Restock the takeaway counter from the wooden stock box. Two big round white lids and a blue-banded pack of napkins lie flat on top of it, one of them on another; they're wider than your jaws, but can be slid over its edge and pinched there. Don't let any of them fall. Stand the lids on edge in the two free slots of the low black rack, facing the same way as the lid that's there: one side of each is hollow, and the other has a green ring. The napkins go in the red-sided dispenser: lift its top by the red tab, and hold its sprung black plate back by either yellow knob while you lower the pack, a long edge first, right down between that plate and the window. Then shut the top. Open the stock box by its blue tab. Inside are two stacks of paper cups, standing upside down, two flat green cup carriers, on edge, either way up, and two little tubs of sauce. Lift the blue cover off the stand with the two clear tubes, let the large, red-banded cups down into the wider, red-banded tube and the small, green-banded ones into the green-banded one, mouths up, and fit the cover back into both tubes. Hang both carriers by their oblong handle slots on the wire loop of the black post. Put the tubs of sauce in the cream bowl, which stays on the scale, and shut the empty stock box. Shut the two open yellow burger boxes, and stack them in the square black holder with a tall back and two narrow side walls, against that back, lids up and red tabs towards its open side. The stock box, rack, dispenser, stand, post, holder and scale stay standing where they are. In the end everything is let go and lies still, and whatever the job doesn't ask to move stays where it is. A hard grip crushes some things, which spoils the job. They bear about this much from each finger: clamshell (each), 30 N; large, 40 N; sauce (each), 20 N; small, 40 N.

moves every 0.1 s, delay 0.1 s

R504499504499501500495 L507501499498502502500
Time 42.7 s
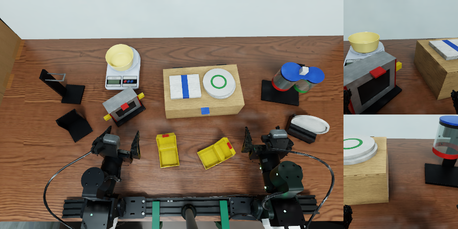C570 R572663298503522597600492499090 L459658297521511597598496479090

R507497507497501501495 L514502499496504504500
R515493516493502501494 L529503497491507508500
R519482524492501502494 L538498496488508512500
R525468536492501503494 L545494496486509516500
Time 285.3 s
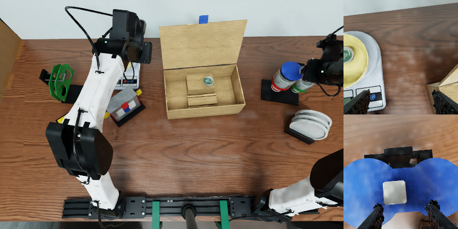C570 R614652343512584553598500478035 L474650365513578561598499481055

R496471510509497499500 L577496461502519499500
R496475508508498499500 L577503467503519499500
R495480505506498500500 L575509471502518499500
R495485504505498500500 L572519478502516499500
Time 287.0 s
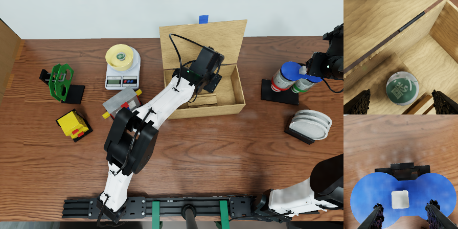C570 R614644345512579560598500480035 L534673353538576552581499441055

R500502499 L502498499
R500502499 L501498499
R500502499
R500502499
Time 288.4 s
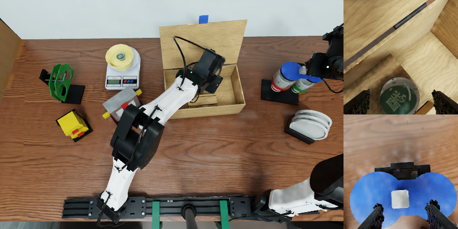C570 R614644345512579560598500480035 L536679355537578550581499441055

L496516503497499502500
L496516502497499502500
L495517501497500502500
L495518501497500502500
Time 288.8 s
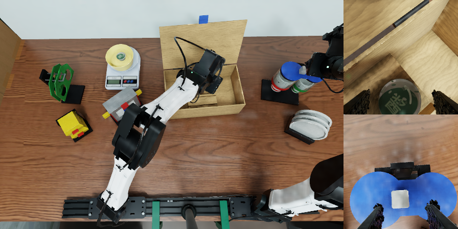C570 R614644345512579560598500480035 L536681355537578550581499441055

L495517501497499502500
L495516501497499502500
L495514501497499502500
L495512501
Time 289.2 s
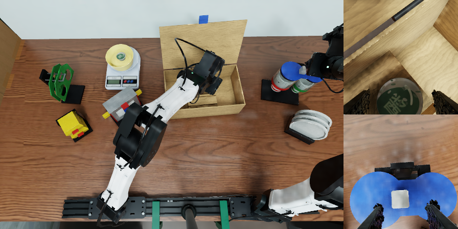C570 R614644345512579560598500480035 L536683355536579549581499441055

L495511501
L495511501
L495511501
L495511501498500501495
L495510500498500501495
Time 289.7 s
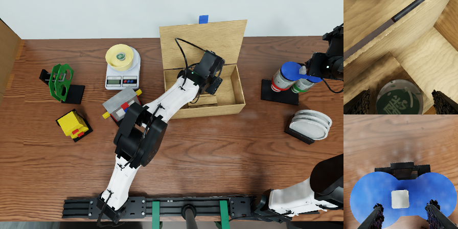C570 R614644345512579560598500480035 L536684355536579549581499441054

L496507499498500501495
L497505499499500501495
L497504499499500501495
L498503499499500500495
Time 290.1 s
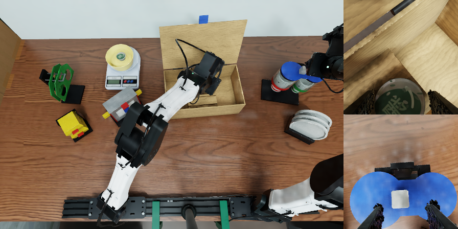C570 R614644345512579560598500480035 L536685355536580548581499441046

L498502499499500500495
L498502500499500500495
L498502500499500501495
L498502499499500501495
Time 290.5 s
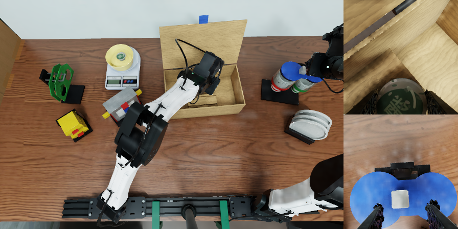C570 R614644345512579560598500480035 L536685355536580548581499441040

L499502500500500500495
L499501500500500500495
hold
hold
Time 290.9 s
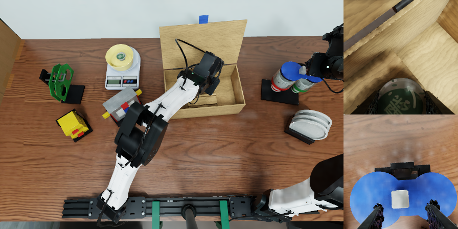C570 R614644345512579560598500480035 L536685355535580548581499441035

hold
L499501500500500500508
hold
hold
hold
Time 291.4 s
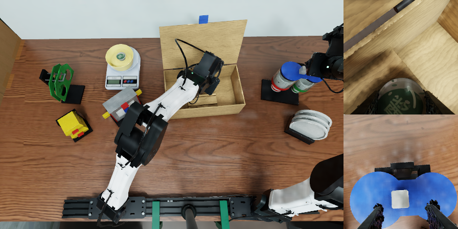C570 R614644345512579560598500480035 L536685355535580548581499441035

L500499499
L500497499
L500487499
L500478499
L500463499
L501451500
L498436500504500497500
L496422500507499495500
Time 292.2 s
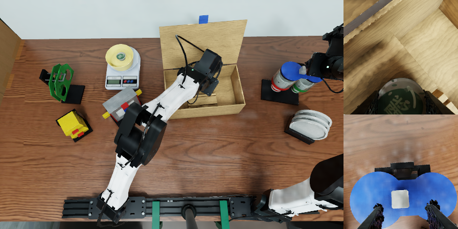C570 R614644345512579560598500480035 L533684352531585542581499441035

L482409497509497494500
L471398495511495493500
L458398496511493493500
L447410494509491494500
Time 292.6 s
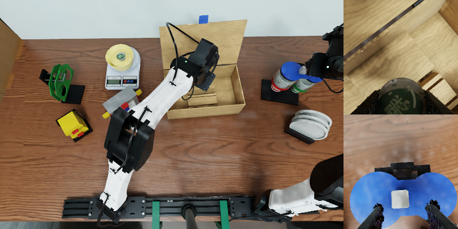C570 R614644345512579560598500480035 L526668350530585543583499444035

L438432497506489496500
L433449501505487498500
L431461507504486498500
L430466511504485498500
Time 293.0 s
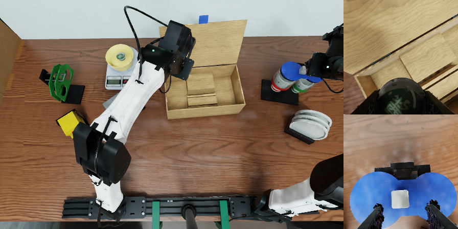C570 R614644345512579560598500480035 L504652352524583550590499457035

L430472516505485498500
L432476518505485498500
L435483521505486498500
L438488525505486499500
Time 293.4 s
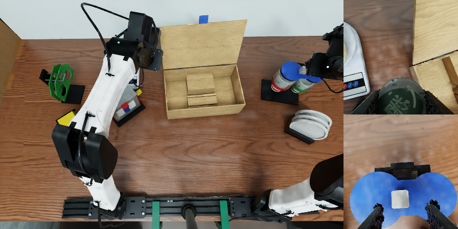C570 R614644345512579560598500480035 L478651359513584553597500476035

L443497533505487499500
L446507541505487499500
L453519544504489499500
L457524544504490499500
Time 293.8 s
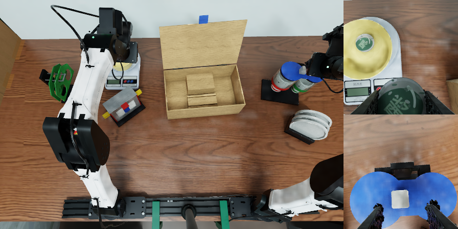C570 R614644345512579560598500480035 L456656369504584555600500493035

L466527546505492500500
L471529547505493500500
L479521539505495500500
L485512531505496500500
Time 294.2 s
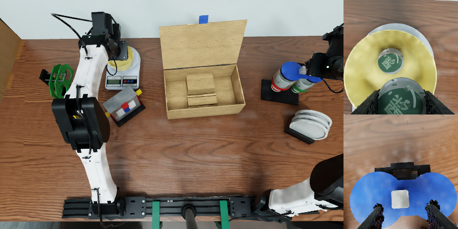C570 R614644345512579560598500480035 L443672382499584554600500502035

L493494521506497500500
L498481516507498500500
L501477512507499500500
L501479510507499500500
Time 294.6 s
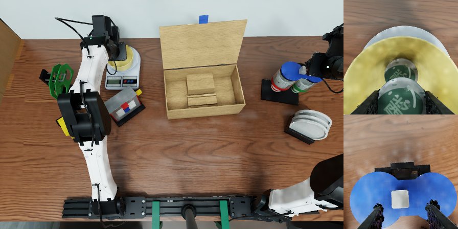C570 R614644345512579560598500480035 L440678386498584554600500504035

L501482509506499500500
L502483507505499500500
L502484505504499500500
L502486504503499500500
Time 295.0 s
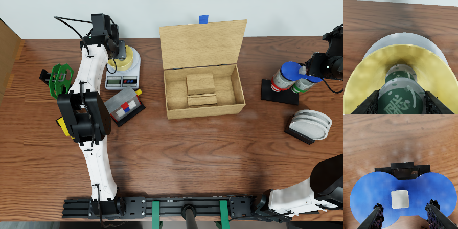C570 R614644345512579560598500480035 L440676387498583556600500504035

L501489503
L501492502
L500496499
L500499498
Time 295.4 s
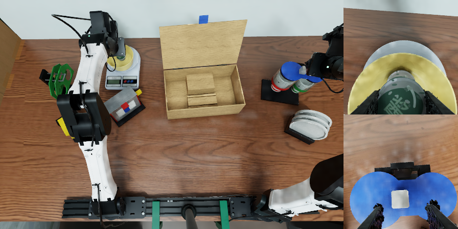C570 R614644345512579560598500480035 L440674389498581558600499505035

hold
hold
hold
hold
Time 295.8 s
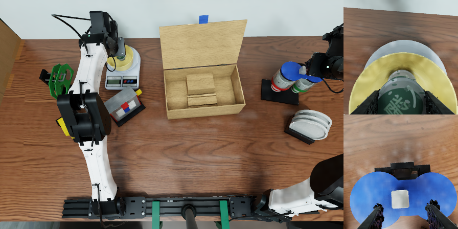C570 R614644345512579560598500480035 L440674388497581558600500506035

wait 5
R487498504501499500521 L501502500
R475495508503497500521 L501504501
R452489514507495500510 L503512503498501499500
R435482518510494501500 L504519504
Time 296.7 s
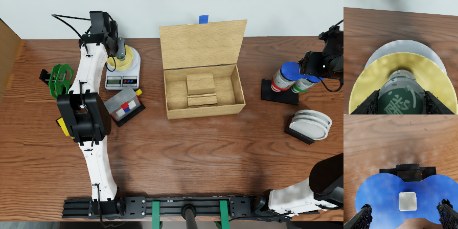C570 R610645347511579561599499483055 L440674388497582558600500506035

R425474518513495501500 L504524506497501499500
R425470518514496502500 L504529507496501499500
R428473517513497502500 L504533507496501499500
R430476517513498502500 L504535504495501499500
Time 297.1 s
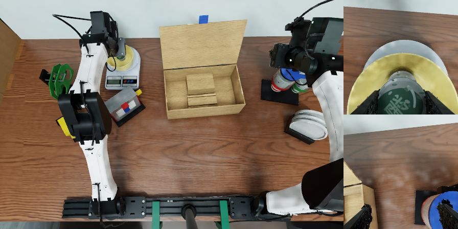C570 R583639355503570571600500495055 L440675389497582557600500506035

R431477517512498502500 L504530504496501499500
R431477517512498502500 L504526504497501499500
R432477520512498502500 L504522504
R431476525513498501500 L505520505
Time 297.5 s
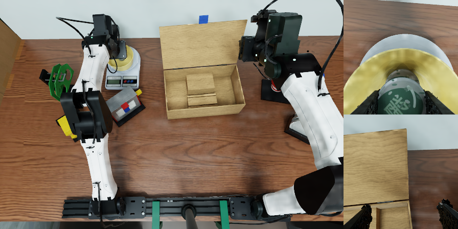C570 R557632361496560580600501504055 L440679389497584555600500506035

R432478527512498501500 L504520504
R432479526512498501500 L504519504
R447481522510500501500 L504519504
R461484518509501501500 L505519504
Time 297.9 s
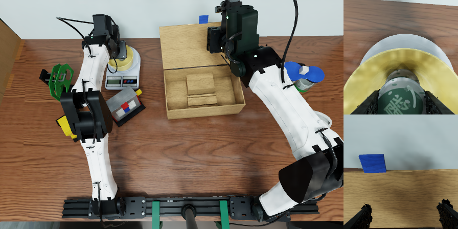C570 R533626368489549587599500512055 L440680389497584555600500506035

R482488512506502502500 L504517504498501499514
R494491509504503502500 L504509503499501500512
R499493506502503502500 L503500503501501500506
R498493506502502502500 L503496502
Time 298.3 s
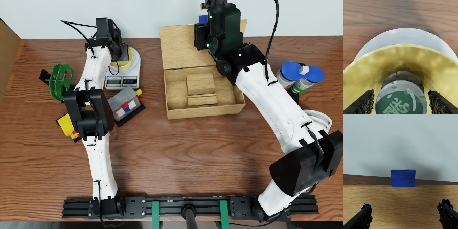C570 R526624371489545589599499513055 L440685389498585553600500505047

R498495506502502502500 L502497501
R498496505 L501497500
R498498504 L501497500
R498497502 L501498500
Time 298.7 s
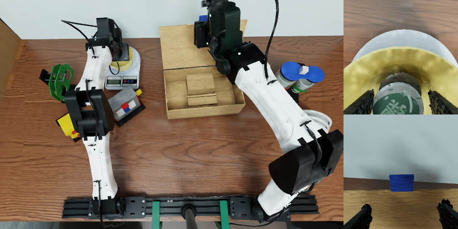C570 R526624372490544589599499511055 L440685390498585553600500505047

R498497501 L501498500
R498498500 L500498500
L500498500
hold
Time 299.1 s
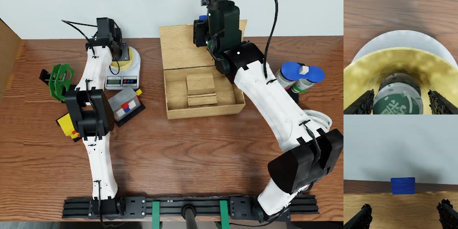C570 R525623372490543590599500511055 L440685390498585553600500505047

hold
hold
L500498500
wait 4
R502503504 L500495500
R503504508499501500500 L500491500501500500500
R502510516 L500483500503500500500
R502514521499502499500 L501477500504500500500
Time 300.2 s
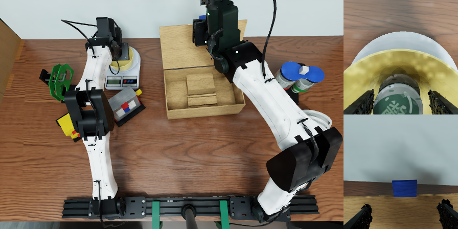C570 R525623374490542590599500511055 L440684390498584554600499505047

R501517521 L501466499506500500500
R502515521 L501456498508500500500
R505509518499502500500 L504454488508500500500
R507505516 L506460478508501500500
